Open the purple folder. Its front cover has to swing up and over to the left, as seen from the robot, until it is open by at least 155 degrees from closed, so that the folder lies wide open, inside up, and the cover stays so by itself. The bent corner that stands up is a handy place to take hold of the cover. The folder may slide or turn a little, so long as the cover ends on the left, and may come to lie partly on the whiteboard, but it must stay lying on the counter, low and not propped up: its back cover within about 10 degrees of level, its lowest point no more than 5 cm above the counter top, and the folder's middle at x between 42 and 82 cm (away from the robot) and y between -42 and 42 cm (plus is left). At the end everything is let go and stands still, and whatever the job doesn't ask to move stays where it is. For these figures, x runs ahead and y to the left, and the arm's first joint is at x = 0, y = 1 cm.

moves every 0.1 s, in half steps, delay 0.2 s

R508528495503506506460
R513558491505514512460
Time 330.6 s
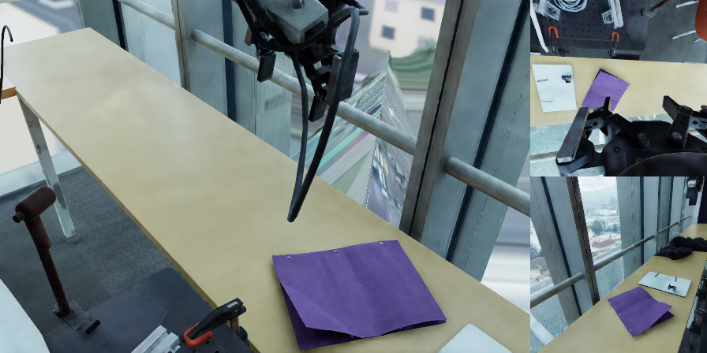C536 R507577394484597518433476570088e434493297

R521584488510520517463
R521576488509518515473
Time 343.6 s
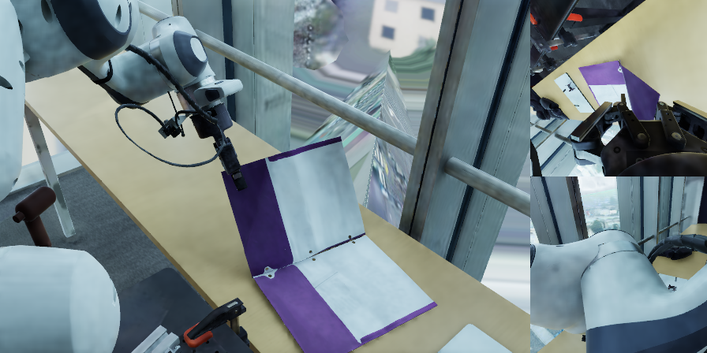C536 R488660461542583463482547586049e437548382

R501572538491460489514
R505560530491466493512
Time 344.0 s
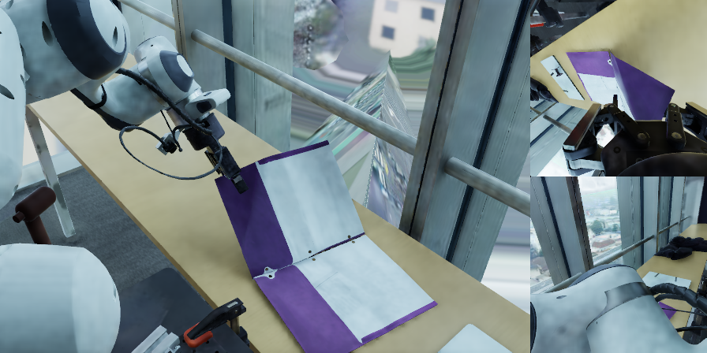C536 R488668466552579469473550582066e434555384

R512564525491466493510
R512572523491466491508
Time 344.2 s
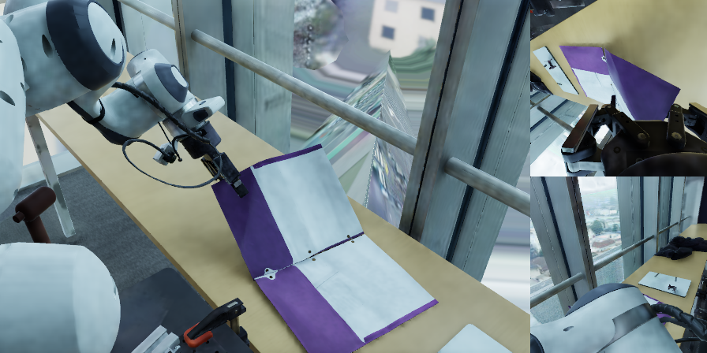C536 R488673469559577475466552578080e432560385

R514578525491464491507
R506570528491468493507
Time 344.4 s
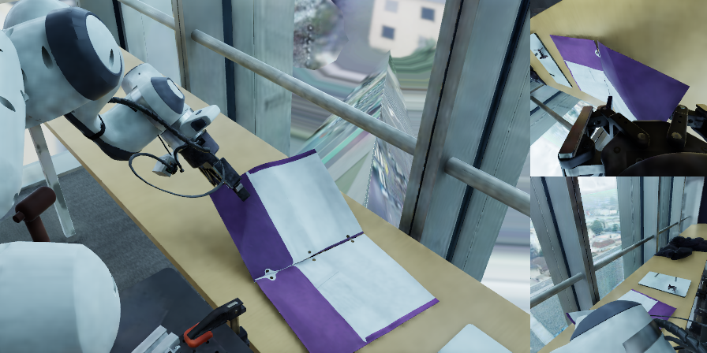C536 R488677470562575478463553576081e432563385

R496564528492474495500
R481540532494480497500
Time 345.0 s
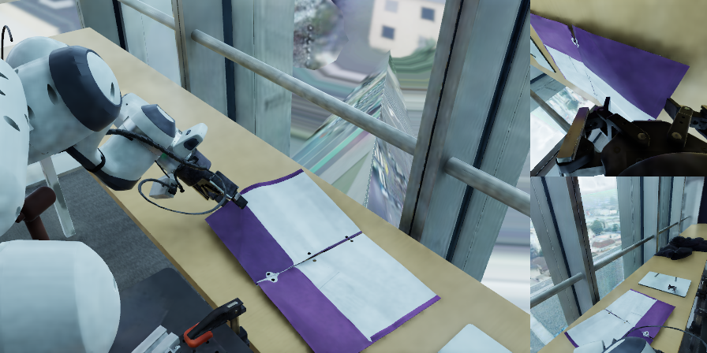C536 R484688478570571489453557568088e429575385

R488376503490500503500
R497400488488502503500
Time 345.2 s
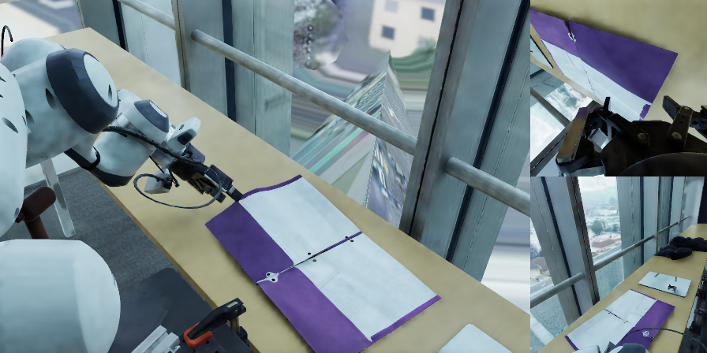C536 R482684481571570491453557567088e428575385

R500436474488502505500
R503476464488502505500
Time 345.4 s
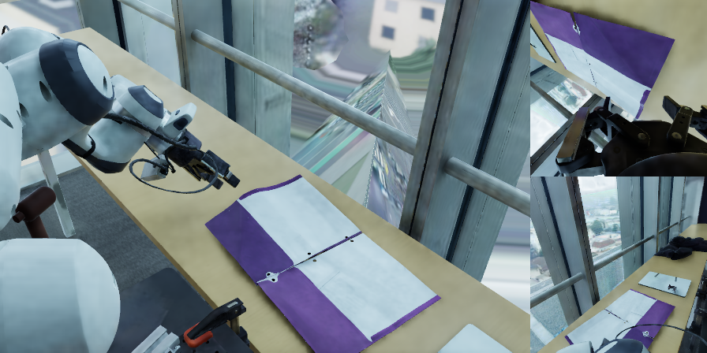C536 R481673485571570492453556568088e428571385

R502500458486502505500
R502508460486500503500
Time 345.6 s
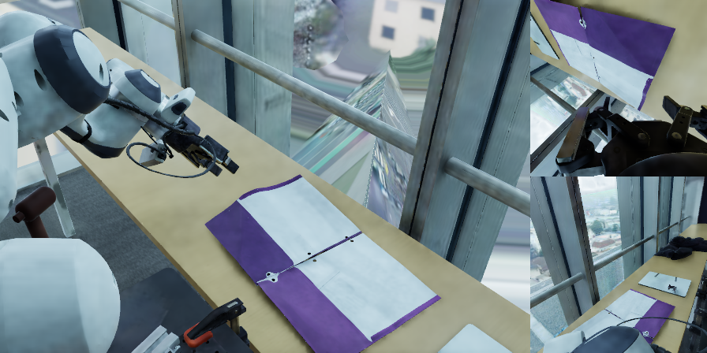C536 R481669485571570492453556568088e427568385

R501504464488500503500
R499500470490500505500
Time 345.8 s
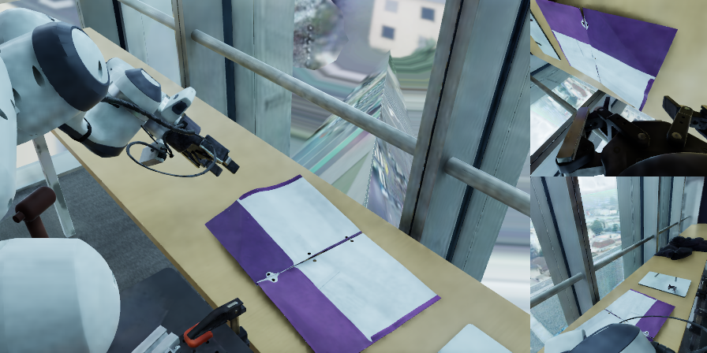C536 R482670484571570491453557567088e427567385

R498496478494502505500
R499496486
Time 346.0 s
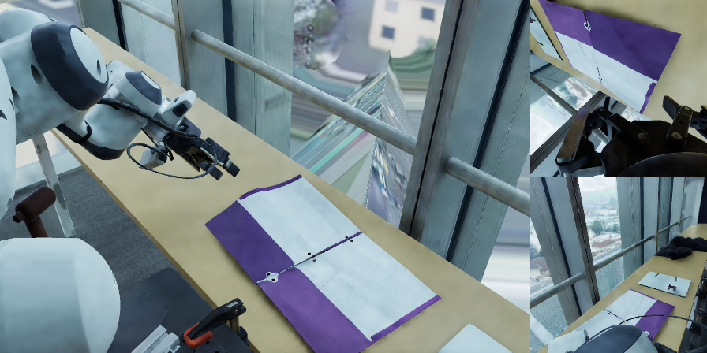C536 R482671482571570489452559566088e427566385

R497498492
hold
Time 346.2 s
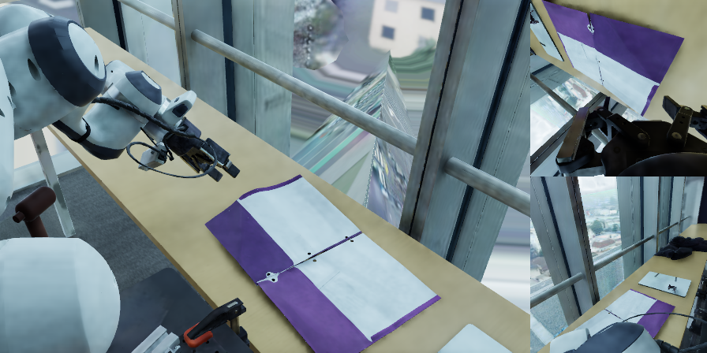C536 R482670481570570488452559565088e427565384

R500504500
R502506502
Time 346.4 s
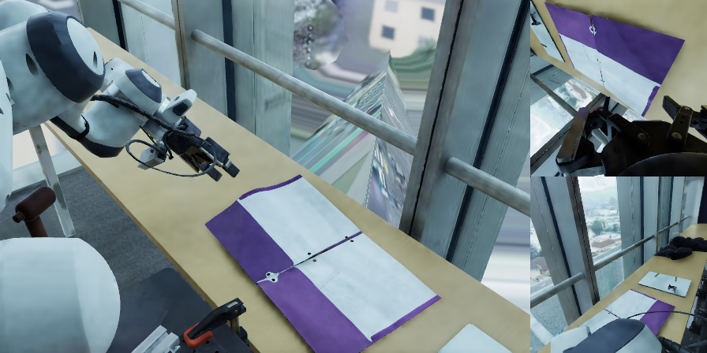C536 R481670480570571488452559565088e427564384

R502504504
R503504506
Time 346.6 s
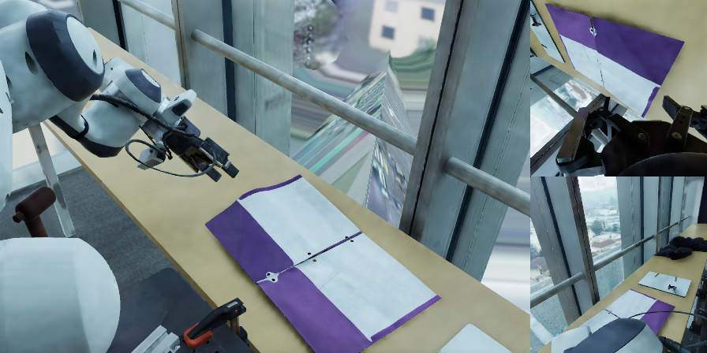C536 R481670480570571488452559565088e427563384

R503504506
R503504506
R503504506
R501504506
R501504506
R499504506
R499502506
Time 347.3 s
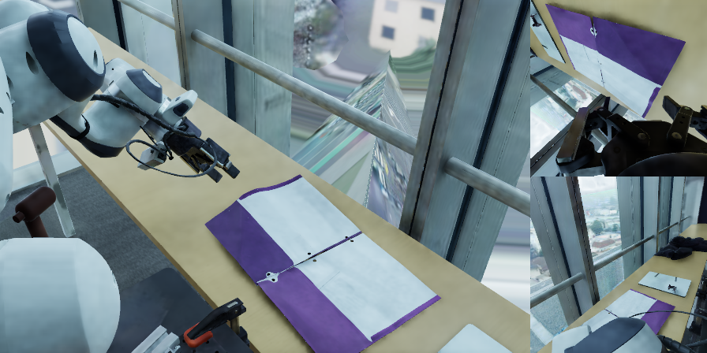C536 R482670480569571487452559565088e427564384

R501504506
R500504504
R500504502
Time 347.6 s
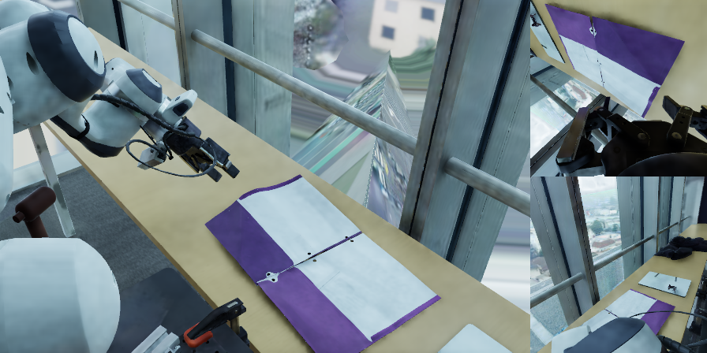C536 R481670480569571488452559565088e427564384

hold
hold
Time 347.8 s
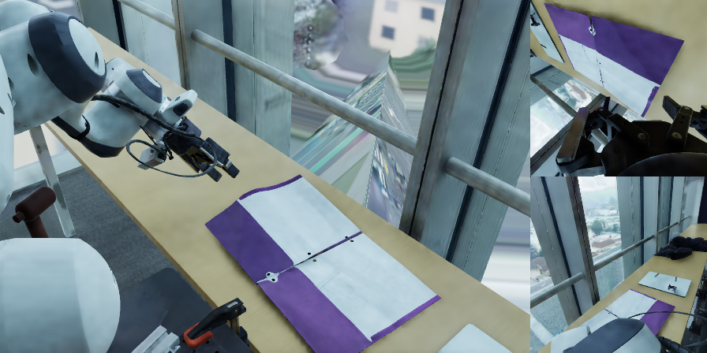C536 R481670480570571488452559565088e427564384

hold
hold
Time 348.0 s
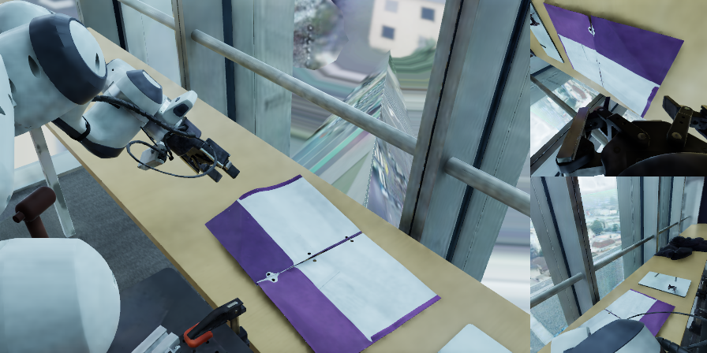C536 R481671481570571488452559565088e427565384

hold
hold
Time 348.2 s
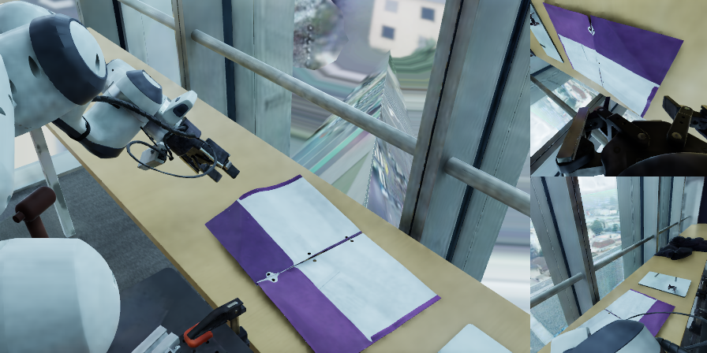C536 R481671481570571488452559565088e427565384

hold
hold
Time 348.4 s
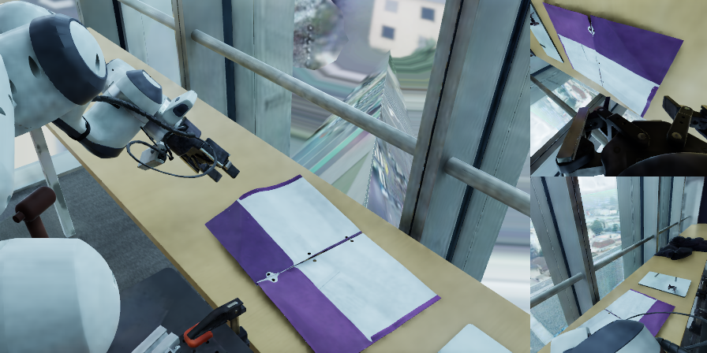C536 R481671481570571488452559565088e427565384

hold
hold
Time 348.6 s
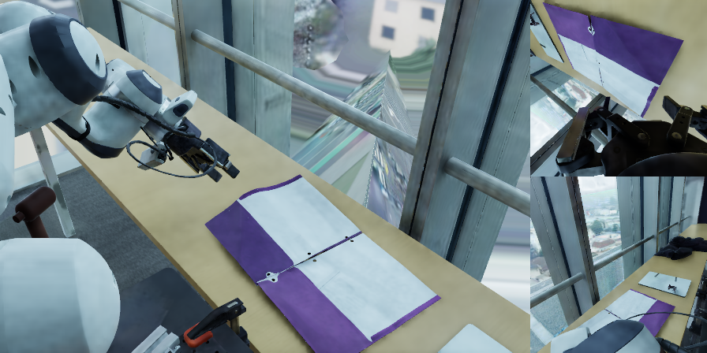C536 R481671481570571488452559565088e427565384

hold
hold
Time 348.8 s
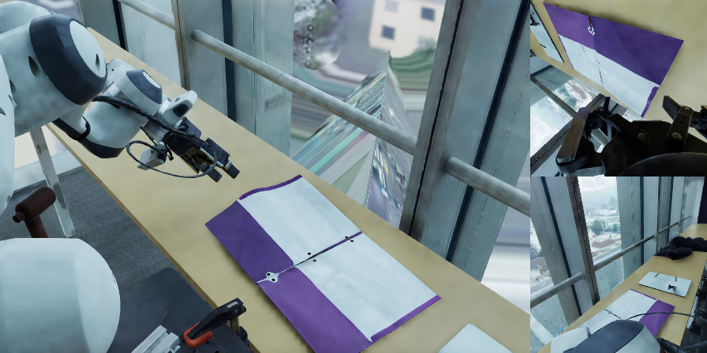C536 R481671481570571488452559565088e427565384

hold
hold
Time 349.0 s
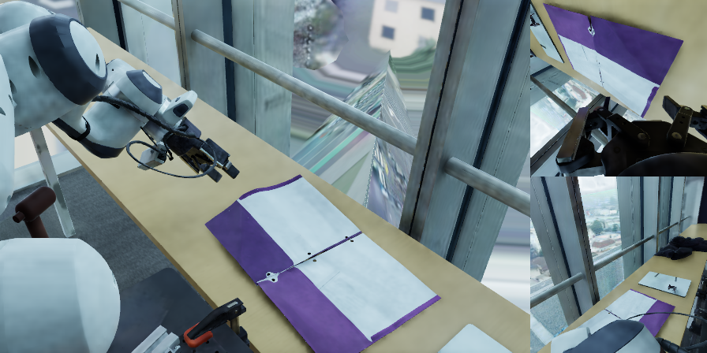C536 R481671481570571488452558565088e427565384

hold
hold
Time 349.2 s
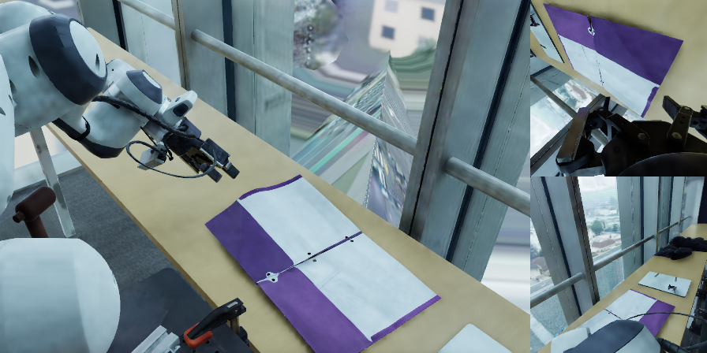C536 R481671481570571488452558565088e427565384

done
